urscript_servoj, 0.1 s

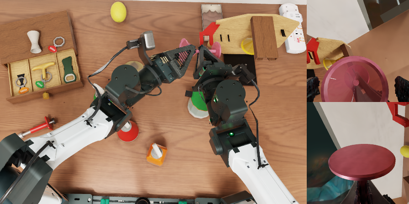R joints 19 69 36 26 7 105, 392 -144 273, 97 20 -11, -15 21 -97, 8. L joints -40 96 54 45 10 -62, 382 -94 286, 66 -75 5, -39 -28 88, 85. Camera 47 -26 869, 32 1 -95, 3 -100 0
servoj([0.3308, 1.1963, 0.6317, 0.4537, 0.1184, 1.8265]) # right
rq_move(234) # right
servoj([-0.6933, 1.6819, 0.9462, 0.7919, 0.1800, -1.0903]) # left
rq_move(27) # left

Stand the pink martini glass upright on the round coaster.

rq_move(255) # right
servoj([-0.6963, 1.6889, 0.9530, 0.7904, 0.1739, -1.0877]) # left
rq_move(28) # left
